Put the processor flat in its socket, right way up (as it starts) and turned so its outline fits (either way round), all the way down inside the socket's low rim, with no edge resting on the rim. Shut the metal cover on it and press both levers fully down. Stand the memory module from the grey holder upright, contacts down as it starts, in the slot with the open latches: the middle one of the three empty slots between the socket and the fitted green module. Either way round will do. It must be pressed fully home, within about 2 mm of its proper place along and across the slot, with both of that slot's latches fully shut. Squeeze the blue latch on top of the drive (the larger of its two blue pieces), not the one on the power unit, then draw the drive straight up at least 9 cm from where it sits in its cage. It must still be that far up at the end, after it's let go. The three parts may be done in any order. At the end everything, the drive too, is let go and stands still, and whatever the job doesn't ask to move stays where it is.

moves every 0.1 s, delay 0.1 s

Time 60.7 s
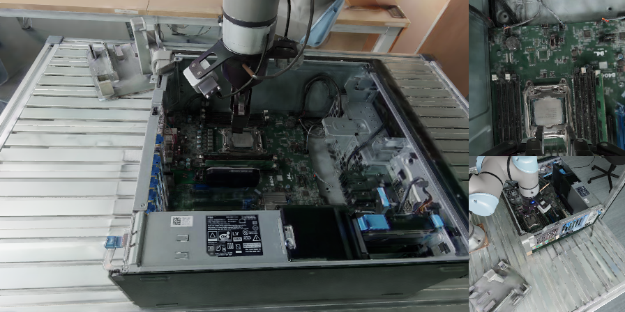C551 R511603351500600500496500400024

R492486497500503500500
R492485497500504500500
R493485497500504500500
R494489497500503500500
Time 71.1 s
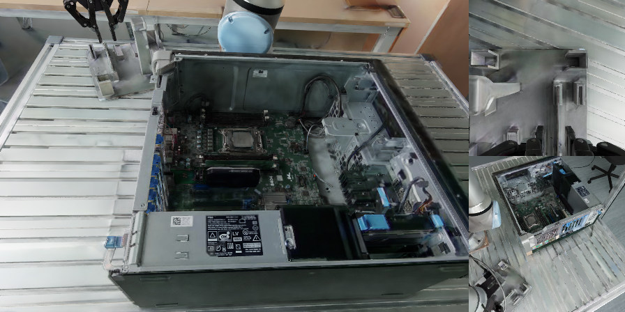C551 R431603417500600500409500459024

R500505499
R500505500
R500505500
R500505500
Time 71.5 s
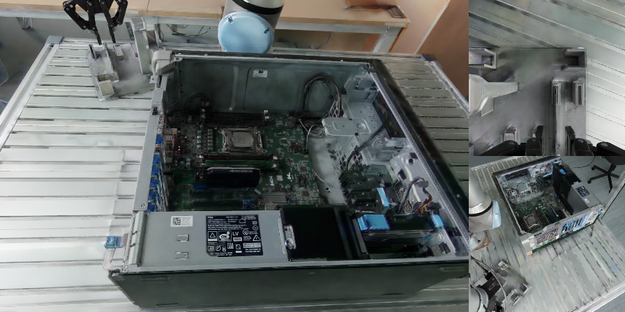C551 R430604417500600500409500459024

R500505500
R500504500
R500504500
R500504499
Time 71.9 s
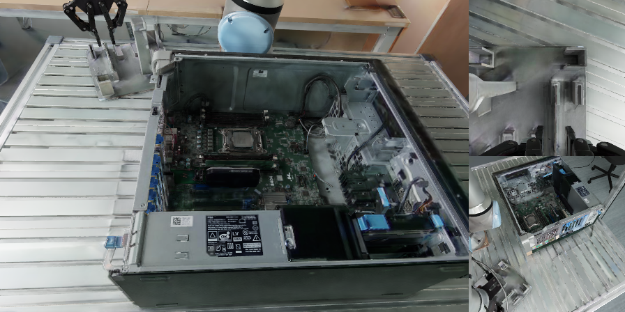C551 R430605417500600500409500459024

R500505499
R501505499
R501504500
R500504500
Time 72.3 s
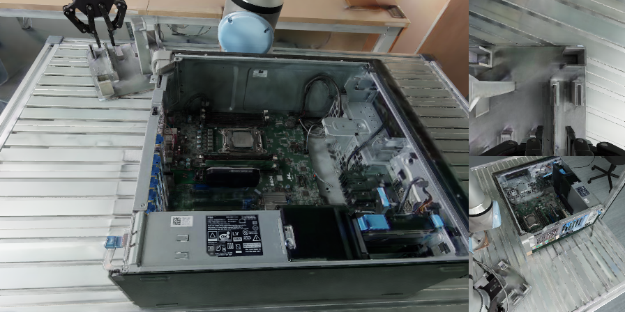C551 R430606417500600500409500459024

R500504500
R500504500
R501502500
R501502500
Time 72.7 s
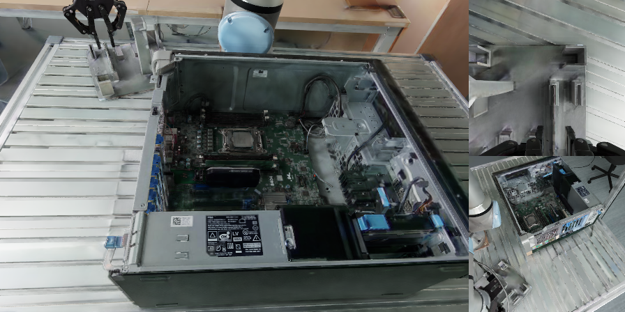C551 R429607417500600500409500459024

R501502500
R501502500
R501502500
R501501500
R501501500
R501501500
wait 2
R500504501
R500507501
R499509502
R499508502
R499508502
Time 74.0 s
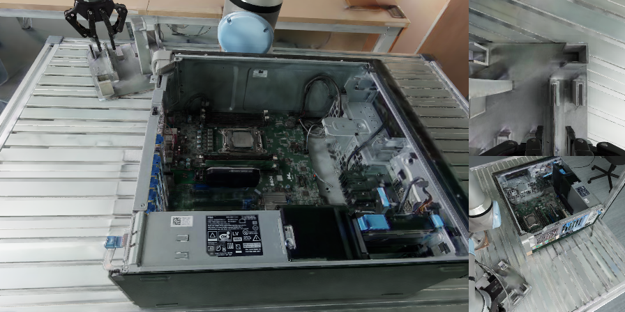C551 R429610418500600500409500459024

R499507502
R499506501
R499504501
R500505500
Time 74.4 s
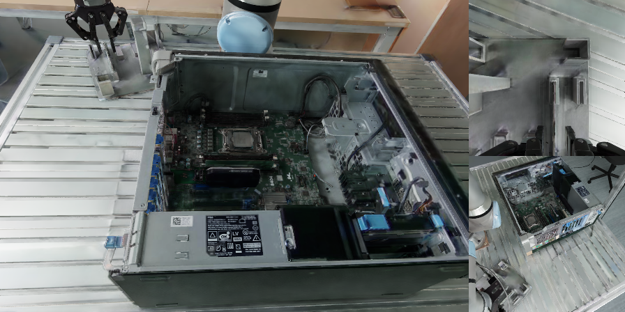C551 R429612418500600500409500459024

R501505500
R501505500
R500504501
R500504501
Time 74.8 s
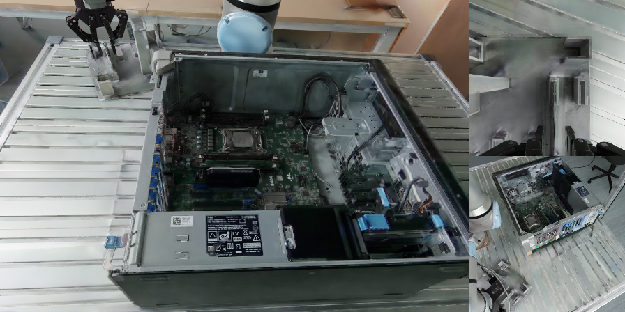C551 R429613418500600500409500459024

R500504500
R501503500
R500503500
R500503500
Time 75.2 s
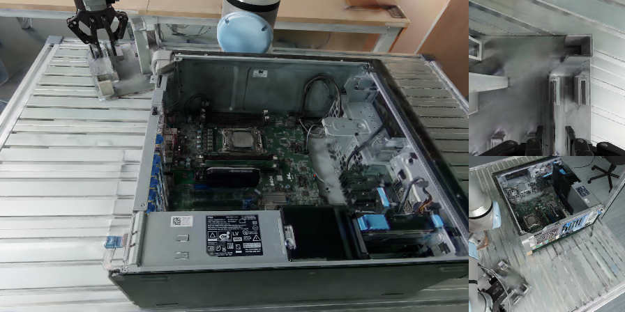C551 R429614419500600500409500459024

R500503500
R501503500
R501503500
R500503500
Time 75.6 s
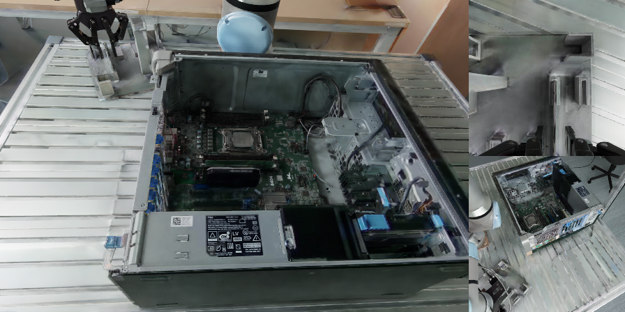C551 R429615419500600500409500459024

R500503500
R500503500
R501503500
R501502500500499500475
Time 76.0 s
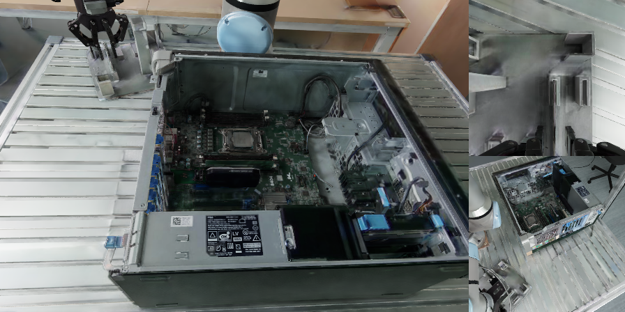C551 R428616419500600500409500459024

R501501500500499500475
R500501500500500500477
R500500500500500500492
hold
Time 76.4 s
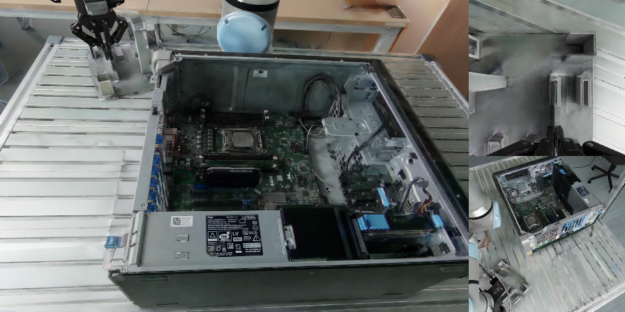C551 R428616419500600500409500458001

hold
hold
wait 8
R500494500
R500488500
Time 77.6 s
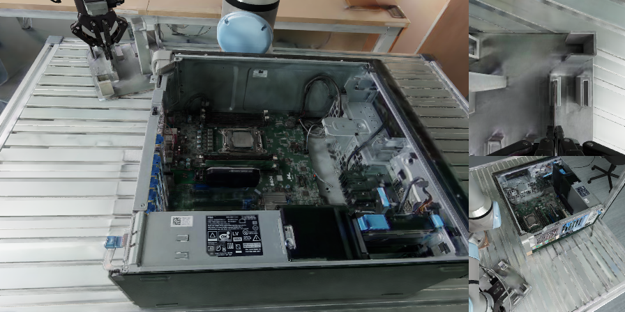C551 R429616419500600500409500458001

R499483500
R499483500
R499485500
R499485500
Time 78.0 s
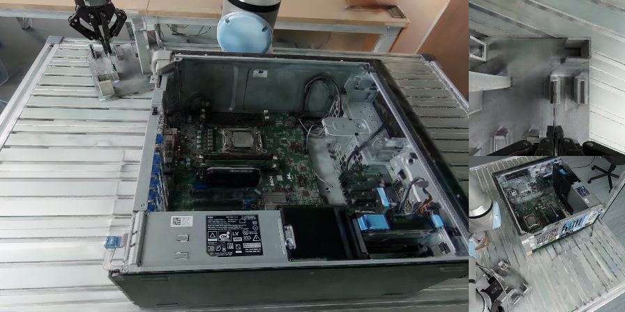C551 R429610419500600500409500458001

R500484499
R500482499
R500486499
R502487497
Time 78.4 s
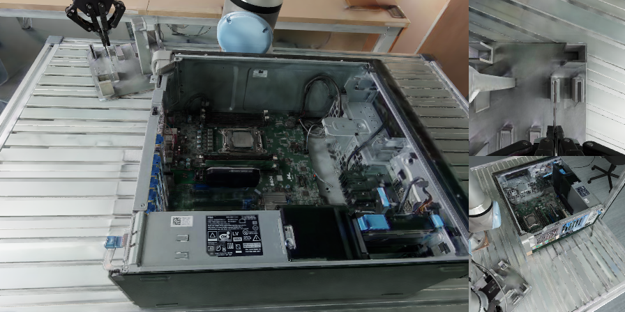C551 R429605418500600500409500458001

R504488495500498501499
R506485493500497501499
R505486493500496501499
R506486492500497500499
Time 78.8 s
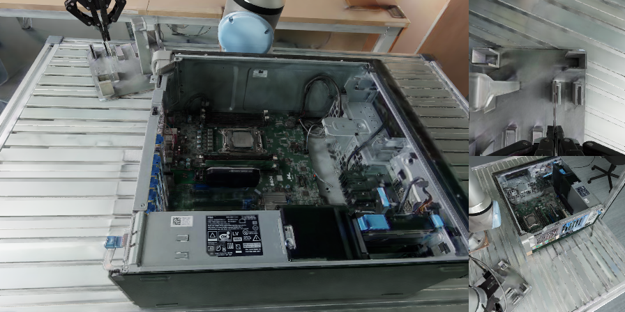C551 R431600417500600500411500455001

R506487492500497500499
R508487492500497500499
R508488492500496501499
R508488492500496501499
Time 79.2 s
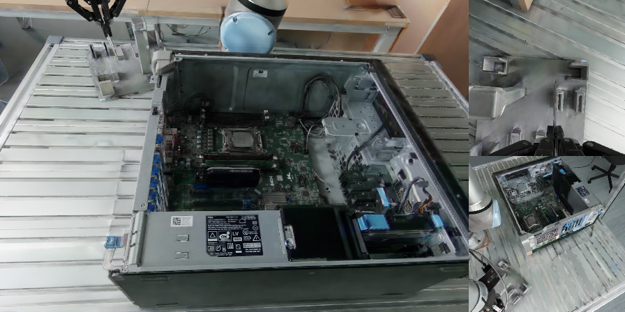C551 R434596414500600500412500452001

R507487491500496501499
R506489493
R507489493500497500499
R508490493500497500499
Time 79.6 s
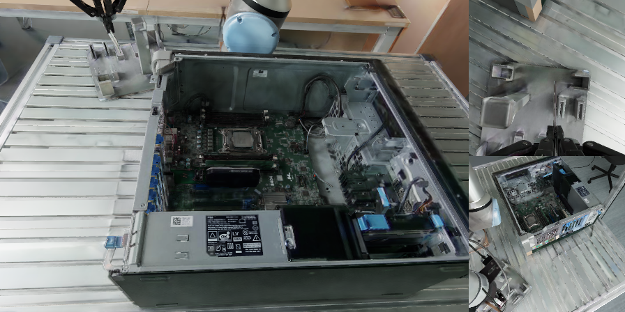C551 R437593411500600500414500449001

R509489491500496501499
R509489491500496501499
R509489491500496501499
R510489491500496500499
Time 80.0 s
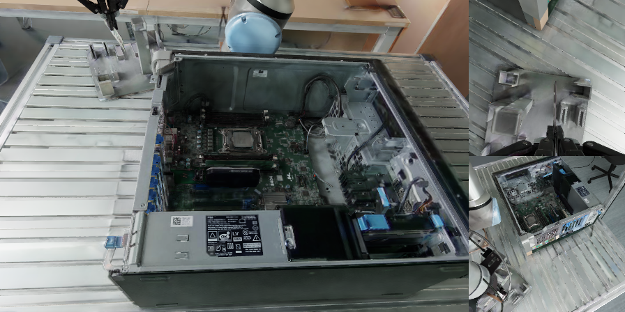C551 R441589408499600500417500444001

R509489491500496501499
R507491493500496500499
R507492494500497500499
R507493494500497500499
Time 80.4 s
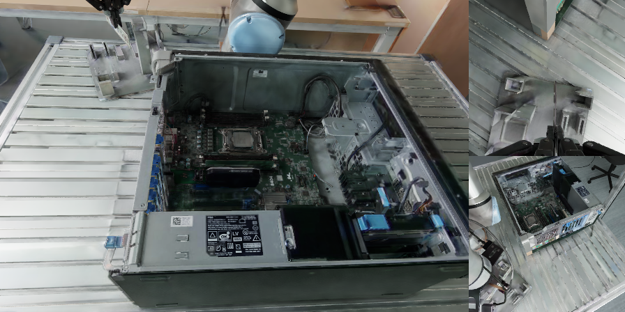C551 R444586406500600500419500441001

R507493494500497501499
R506494494500497501499
R506495495500497501499
R506495495500497500499
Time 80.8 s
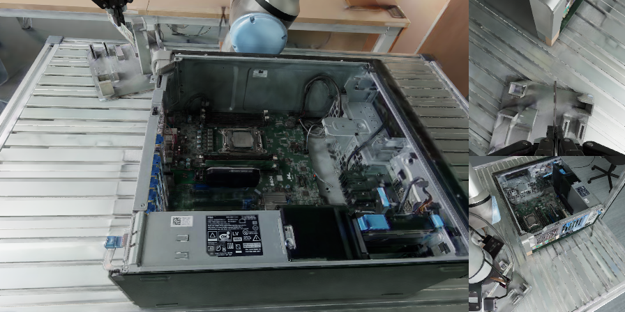C551 R446584404499600500421499438001

R505495496
R505496497500498500499
R503496497
R503496497500498501499
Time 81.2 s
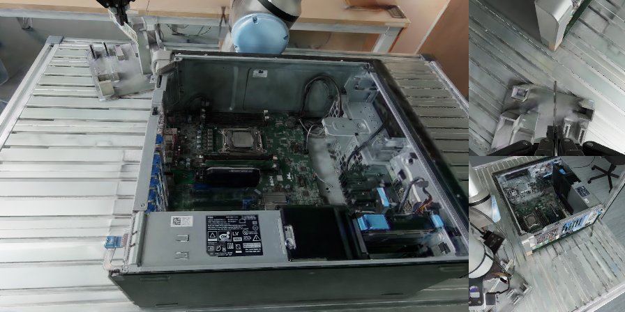C551 R448582402499600500423499436001

R503498497
R503497497500498500499
R503498498
R503497498
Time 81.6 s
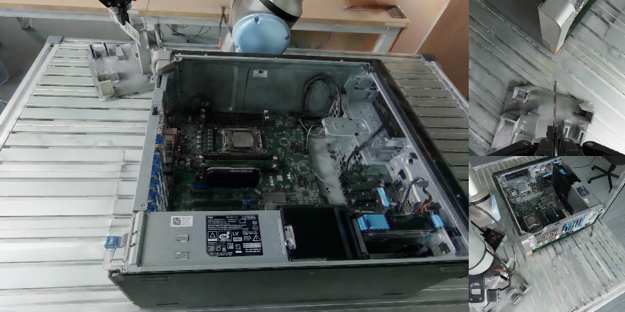C551 R449582402499600500425499434001

R502497498500499501499
R501497498
R501498498
R501498498500499500499
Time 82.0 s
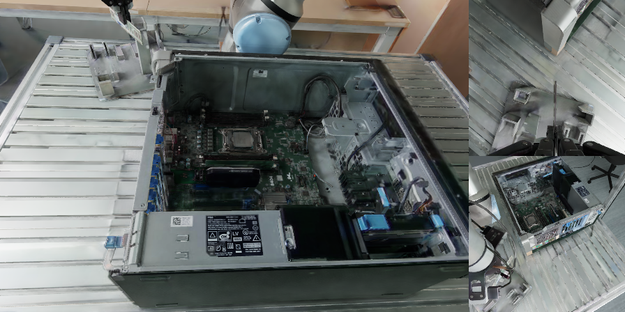C551 R450581401498600500425499434001

R502498498
R502498498500498500499
R501498499
R502498498
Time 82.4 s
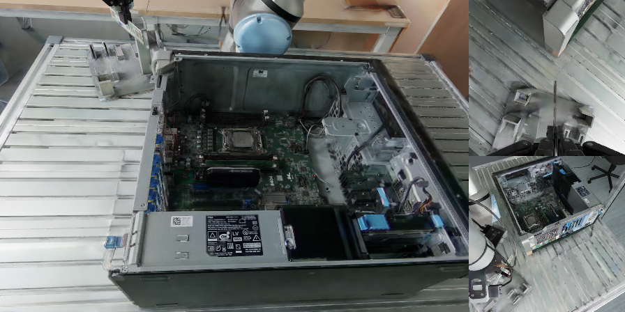C551 R451581400499600500426499432001

R502498499
R502497498
R501498499500499501499
R500498499
